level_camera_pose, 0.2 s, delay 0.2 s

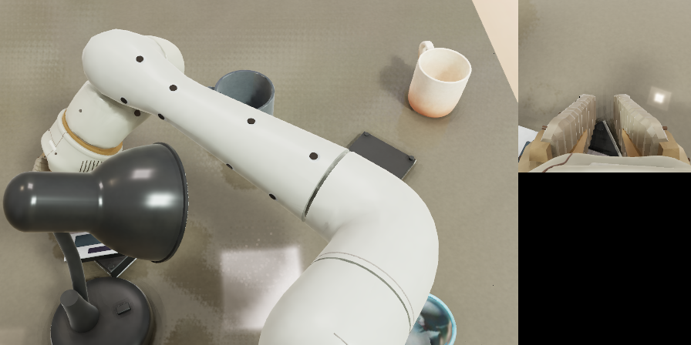R -317 624 393, -64 70 -31, -43 0 90, 18. Camera 671, 0 81 59, 100 0 0
R421656348436570469457500590018

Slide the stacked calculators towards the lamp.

R421657348436570469457500590018
